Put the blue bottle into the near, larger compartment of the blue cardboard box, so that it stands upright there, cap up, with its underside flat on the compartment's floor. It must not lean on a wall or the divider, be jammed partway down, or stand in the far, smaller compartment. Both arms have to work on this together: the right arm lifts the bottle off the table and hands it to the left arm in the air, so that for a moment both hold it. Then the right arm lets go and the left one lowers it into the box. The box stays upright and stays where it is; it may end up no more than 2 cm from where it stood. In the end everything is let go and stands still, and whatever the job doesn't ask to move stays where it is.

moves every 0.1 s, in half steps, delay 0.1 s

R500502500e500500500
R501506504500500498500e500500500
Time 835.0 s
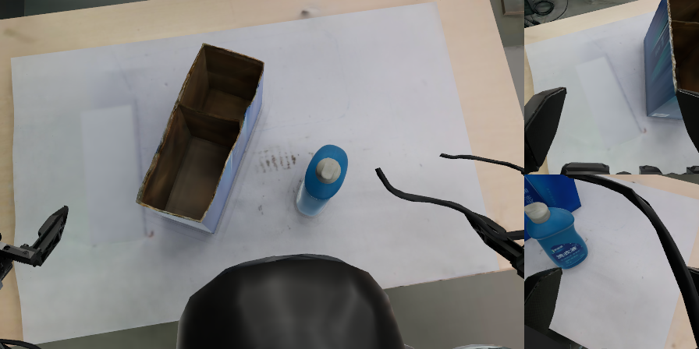C577 R566635277453559566584505555082e579630215 L433636274523558578597496474082e437636213

R503512509501498496500e498500498
R504518513501496492500e498500498
R505526515502494490500e497502495
R505532519502494488500e497502495
R504538523504494489500e495502493
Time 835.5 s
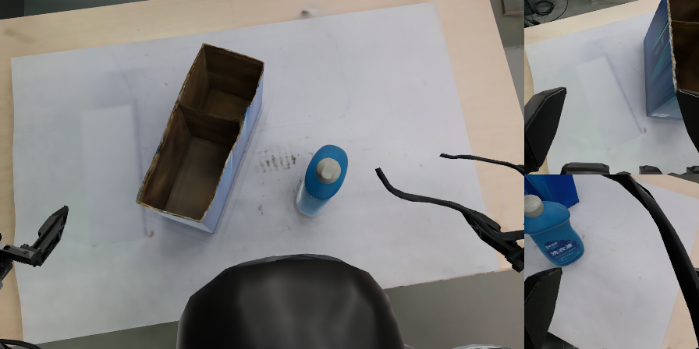C577 R567639279454560565582502557082e578630214 L433636274523558578597496474082e437636213

R502542525506492489500e495502493
R497546526508492489500e494504491
R491550527510490488500e494504491
R485552528512490490500e492504490
R477554526514490492500e492504490
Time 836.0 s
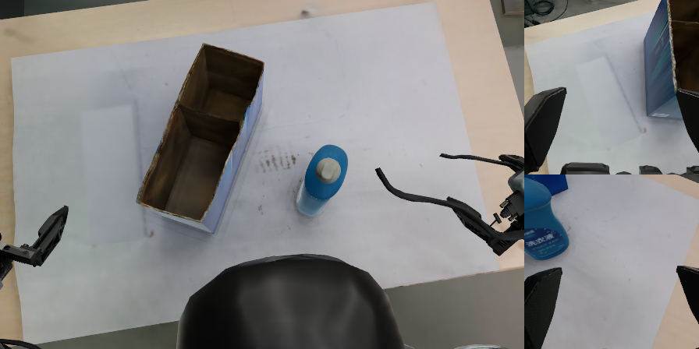C577 R566650285455561566579492561082e577631212 L433636274523558578597496474082e437636213

R470554521517490495500e490504488
R461554515519490497500e490504486
R453550512520492502500e488504486
R446544507521492506500e490504488
R441540500523494510500e488504486
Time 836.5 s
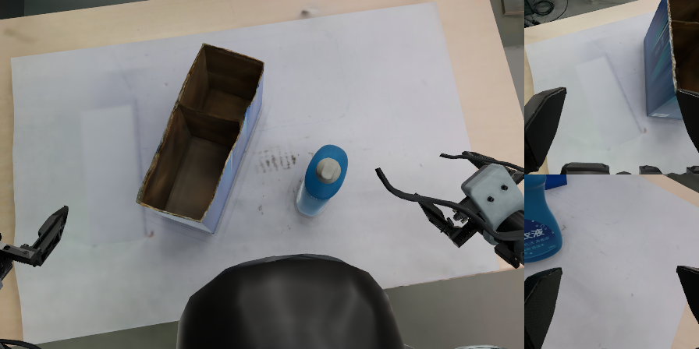C577 R560662288453554570576484563082e575632210 L433636274523558578597496474082e437636213

R437532491524496512500e488502486
R434526484524496516500e489502484
R433518478523498520500e488502486
R433510474521500522500e488502486
R437504467518502524500e489500484
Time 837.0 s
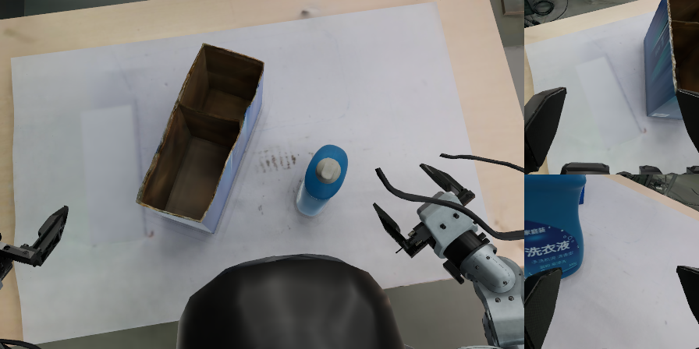C577 R547670286448538576577482561082e572632207 L433636274523558578597496474082e437636213

R441496463518504525500e488500486
R446492462516506527500e488500486
R450488463514506527500e488500488
R456486462512508526500e490500488
R464484463510508524500e492498488
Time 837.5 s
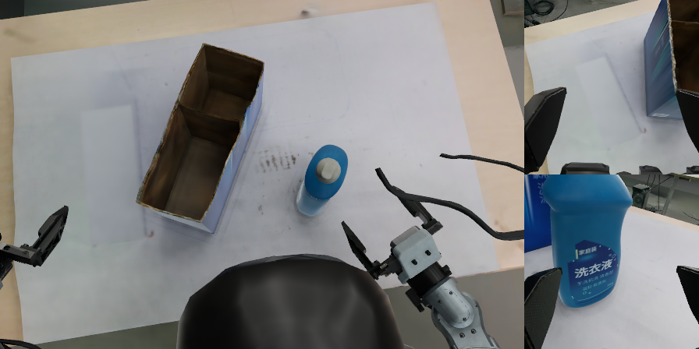C577 R537670279447520582582489556082e570632204 L433636274523558578597496474082e437636213

R469484466506506523500e492498490
R474486473505504519500e494500491
R481488478503504515500e493500493
R486490485502502511500e497498495
R490492490501500506500e499498496
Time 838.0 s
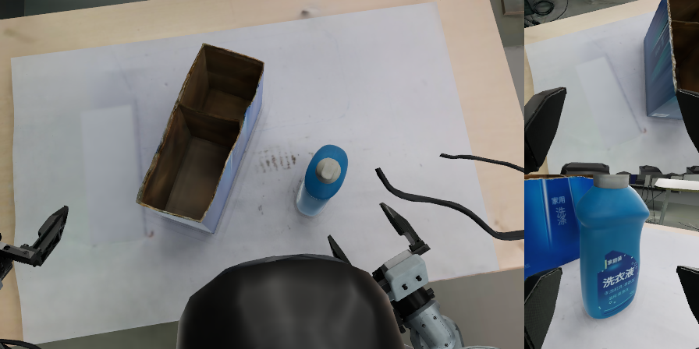C577 R532668273449510586586497551082e568632202 L433636274523558578597496474082e437636213

R493496493
R495496495
R495496495
R495496495
R494496497
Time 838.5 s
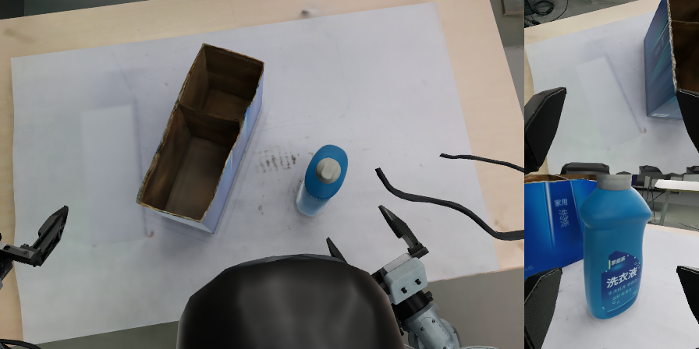C577 R532668272449510586586498551082e568632202 L433636274523558578597496474082e437636213

R496496499
hold
hold
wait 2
R494502509
R488504520
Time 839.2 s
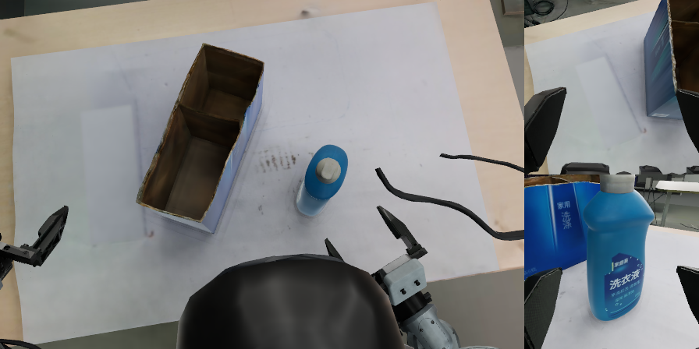C577 R531667273449509586586498551082e568633203 L433636274523558578597496474082e437636213

R485506528
R485508530498498500500
R485510530
R485510530
R490510523
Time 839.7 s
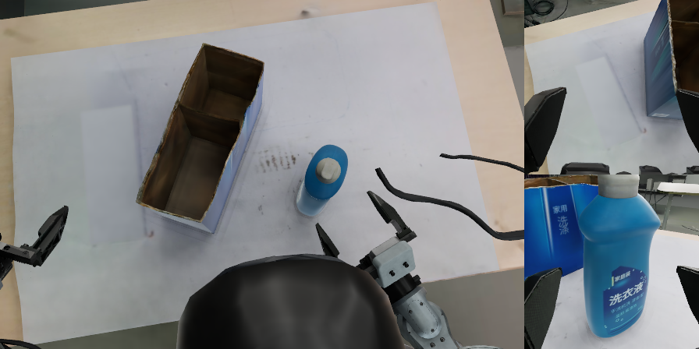C577 R528668278448508585585498552082e567635206 L433636274523558578597496474082e437636213

R490510523
R487508526498500500500
R485510530
R485510528
R487512528
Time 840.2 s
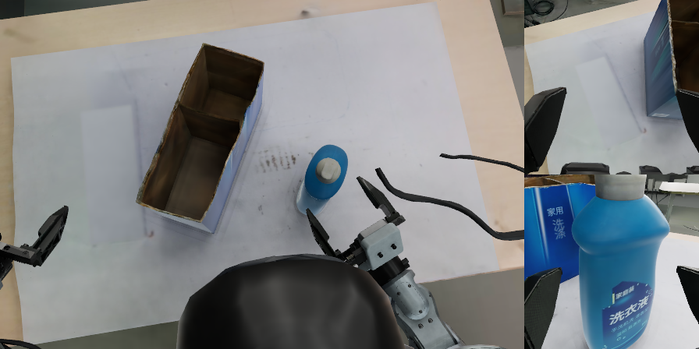C577 R524669284448508585585499552082e566639210 L433636274523558578597496474082e437636213

R487510530498498500500
R485510530
R485508530
R485508528
R490506523
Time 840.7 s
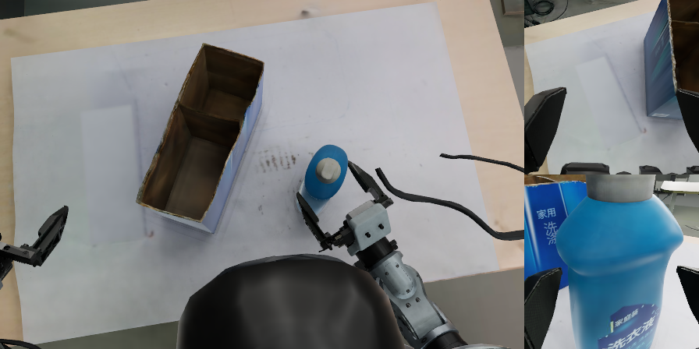C577 R521670290447509585585499553082e564642214 L433636274523558578597496474082e437636213

R493506515
R496504510500500500460
R497500506500500500460
R499500504500500500460
R499500504500500500460
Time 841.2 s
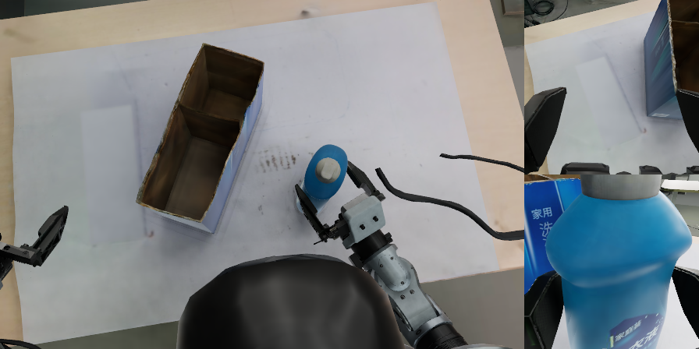C577 R520671292448509585585499553072e563643216 L433636274523558578597496474082e437636213

R497500504500500500460
R495478505500498500490
R493458505500496500490
R483424507502482502490
R471400513504470503490
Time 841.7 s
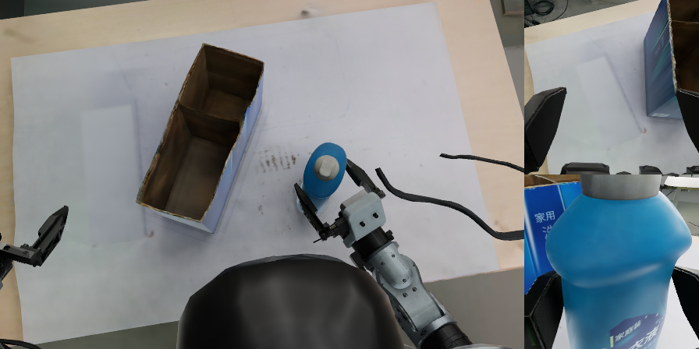C577 R519668292445511583583499555072e565641217 L433636274523558578597496474082e437636213

R460390517504464503490
R452384518503462505490
R450386518501462504490
R453388516501462504490
R459402513499466504490
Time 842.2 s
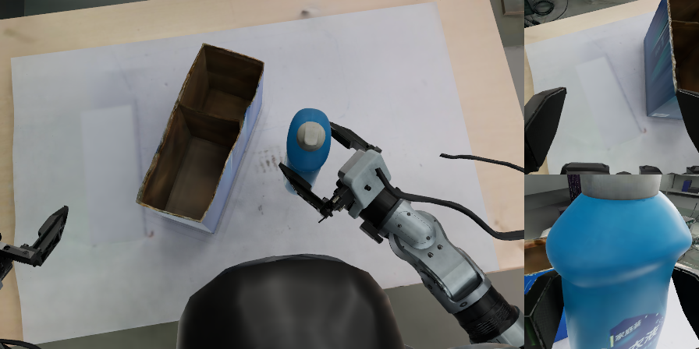C577 R510645296425510565565499576072e573637228 L433636274523558578597496474082e437636213

R467414513500470502490
R484448507500482502490
R497472506502494502490
R505486505
R505484507
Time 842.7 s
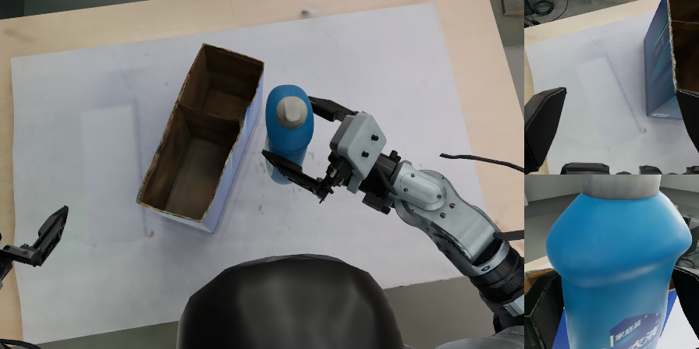C577 R504634297415510551551501586072e575634239 L433636274523558578597496474082e437636213

R505484507506502501490
R505484507506502501490
R503488507
R501490504
R502494502
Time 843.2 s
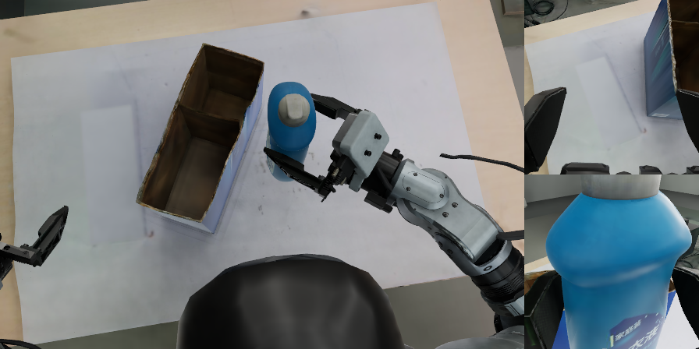C577 R504633298415509552552500586072e575634239 L433636274523558578597496474082e437636213

hold
hold
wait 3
L505500505500502500500e499500504
L517498517503510496500e498502512
L539496533505520493500e497502526
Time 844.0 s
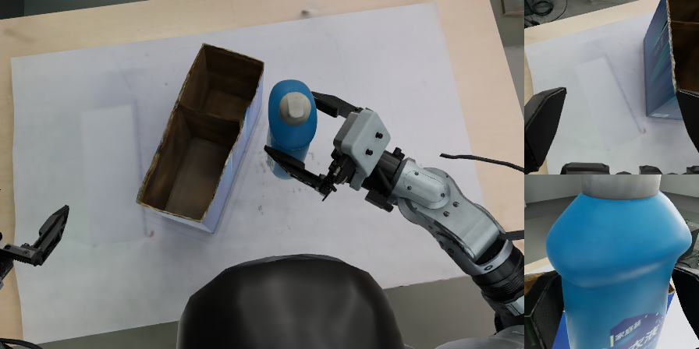C577 R504632298415509552552499585072e575634240 L434636275524558578596496473082e437636215

L562492550508532491500e497500540
L585486560510542492500e497498552
L605480563512550490500e495494560
L621472560512556490500e498488567
L635466554512560490500e499480573
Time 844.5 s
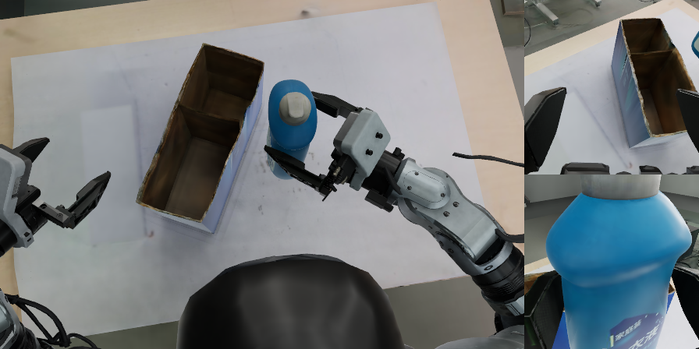C577 R504632298415509552552499585072e575634240 L450631287548548573585494448082e437635225

L641460543512560492500e501474575
L643458529509558494500e503466574
L640456514509556495500e504460570
L632458501505552497500e507454566
L621460493502546498500e508452558
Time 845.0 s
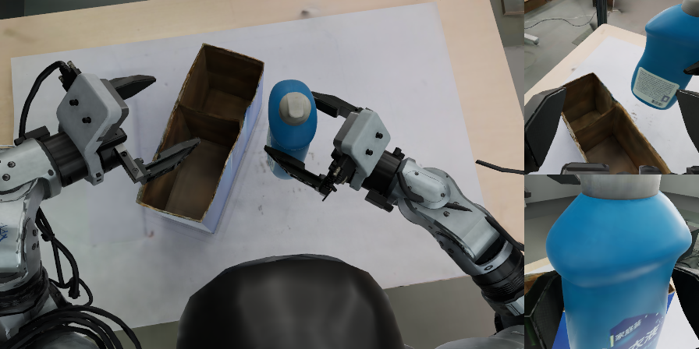C577 R504632298415509552552499585072e575634240 L483619296579538548552499415082e437627243

L606464486500540500500e509450552
L588470483498532500500e509452542
L572476482498526500500e509458532
L558480484496518499500e508462526
L541482487498512500500e507470519
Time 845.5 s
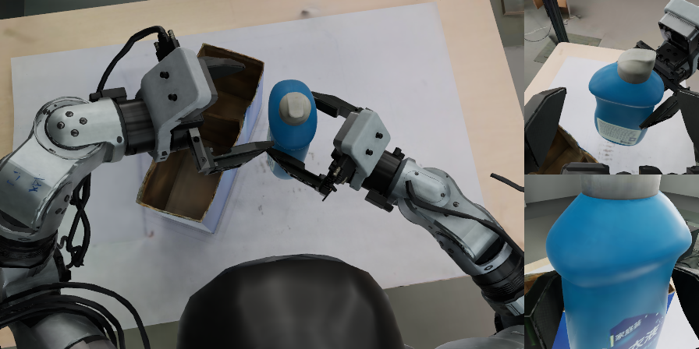C577 R504632298415509552552499585071e575634240 L500613293587539530532500405082e439618252

L526486492498508500500e504480513
L513490496e503488507
L504490499
L502488500
L502488500
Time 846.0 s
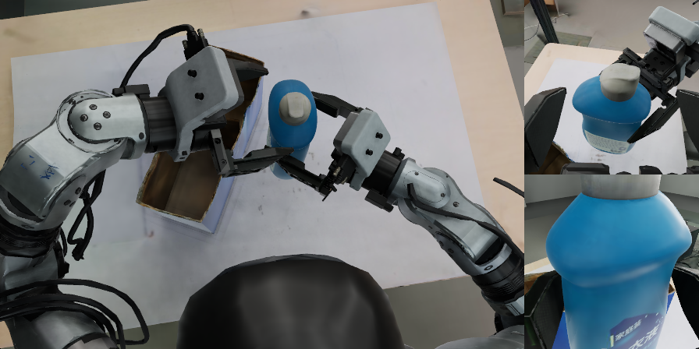C577 R504632298415509552552499585071e575634240 L504613292588541525528498404082e440615254

L502488500
L502490500
L500492500
L500494500
hold
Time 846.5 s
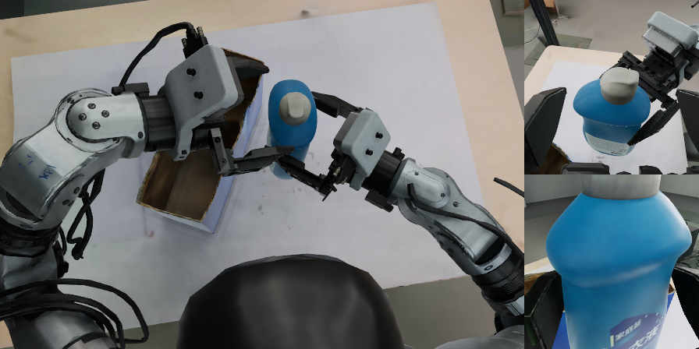C577 R504632298415509552552499585071e575634240 L504612292588540525528499404082e440615254

hold
hold
hold
L506504503500500500476
L511510504500500500476
L517514507502500502487
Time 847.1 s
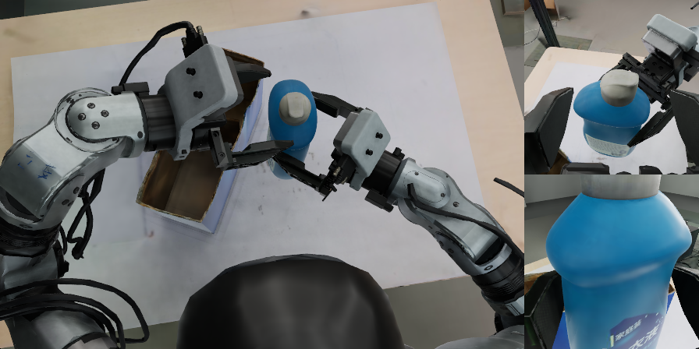C577 R504632298415509552552499585071e575634240 L505611292588540525528499404065e440615255

L517516507
L513518508
L511514506
L511514506
L511514506
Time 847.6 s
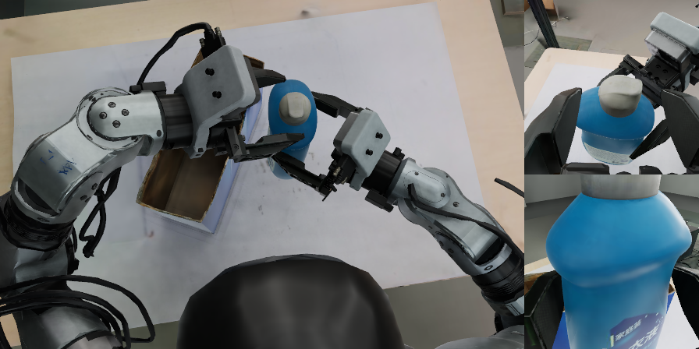C577 R504632298415509552552499585071e575634240 L508614293588540525527500404058e442616256

L509514506
L509514506500498502500
L508512503
L504508503500498502460
L500506500500498502460
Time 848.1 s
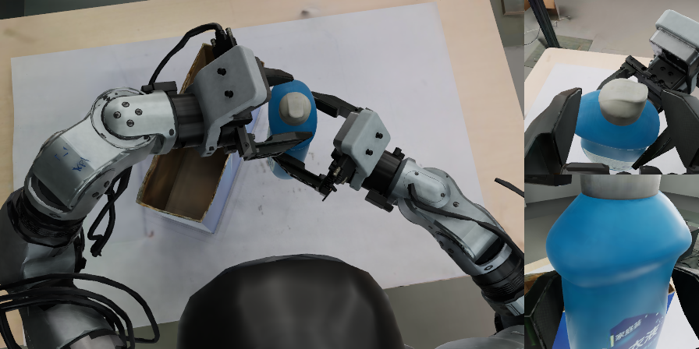C577 R504632298415509552552499585071e575634240 L510615294588540526528500404044e443617257

L500506500500500502460
L500506498500500502468
L500506498500500502468
L500506498500500502469
L500506498
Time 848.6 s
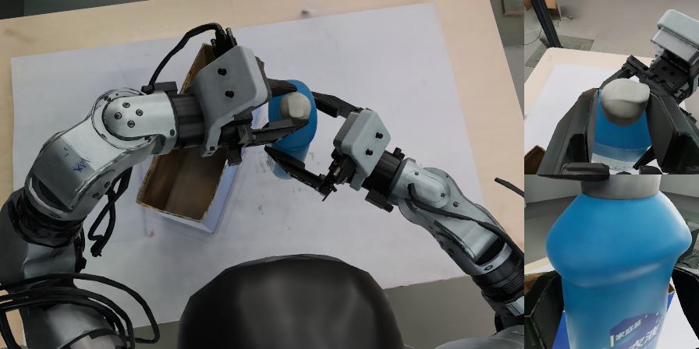C577 R505632298415509552552499585071e575634240 L510615294588540526529500404032e443617257

L500504500
L500504500
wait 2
R498498500500500502514
R498498500500500502512
R498498500500500500509
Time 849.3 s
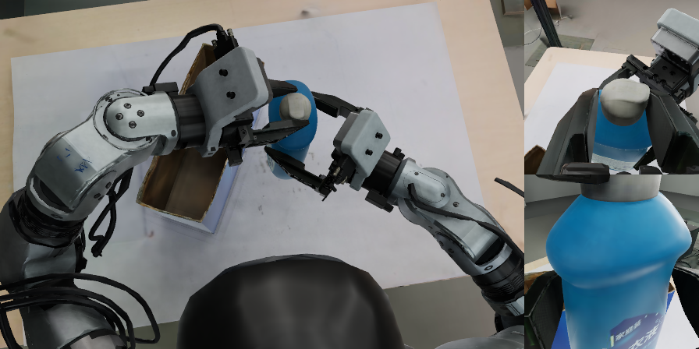C577 R504632298415508552552499585076e575634240 L510617294587542526529500404032e443617257

R500506500 L502488502
R500508500 L502486502
R502506500 L502490502
R502504500 L502492500
R511504496 L502496500
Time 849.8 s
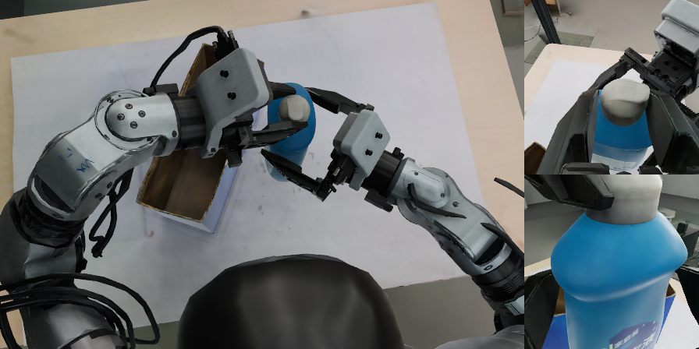C577 R504632298415508551552499586081e576633239 L510617294587541526529500404032e443617257

R518502491
R536476478
R550448468
R564426460
R568416457
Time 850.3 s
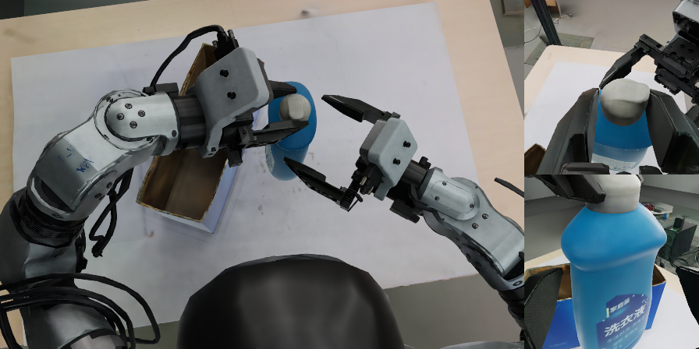C577 R514627293416511552553500585081e581628233 L510616294587541526529500404032e443617257

R544438471503498505500
R516462489505498505500
R502484500506500503500
R502496502
R502496502
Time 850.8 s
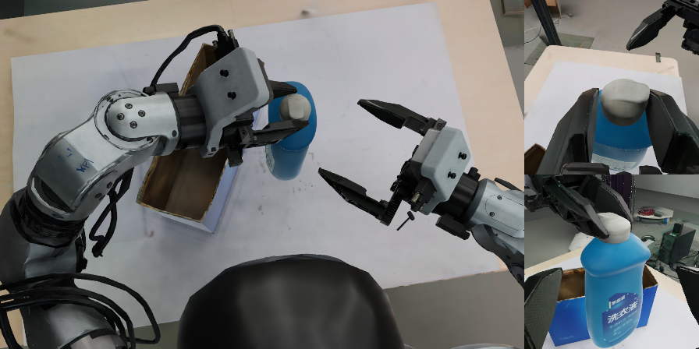C577 R519620289415509552552500586081e585622227 L510616294587541526529500404032e443617257

hold
hold
hold
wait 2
L482478497
L467454494498502500490
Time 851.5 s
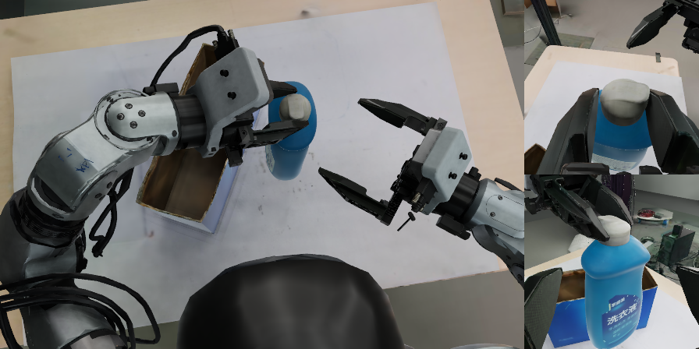C577 R519619289415508552552499586081e585622227 L510615294587541527529501404032e442615256

L433438490498504500490
L411438486496506497490
L405454487496506497490
L415466487498506498490
L421476488498506498490
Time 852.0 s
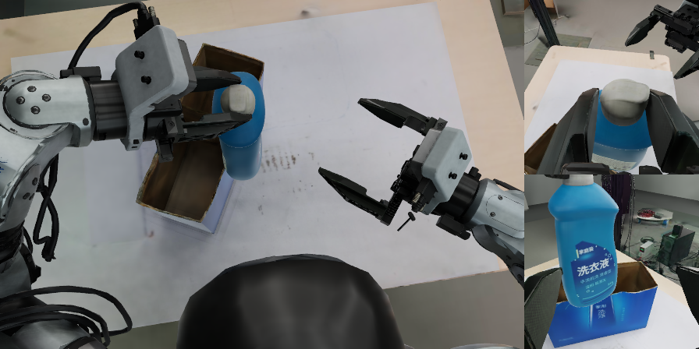C577 R519619289415508552552499585081e585622227 L494604291588541523525500403032e435608251

L446486495
L446498495
L435508491498504498490
L438524495
L460530497
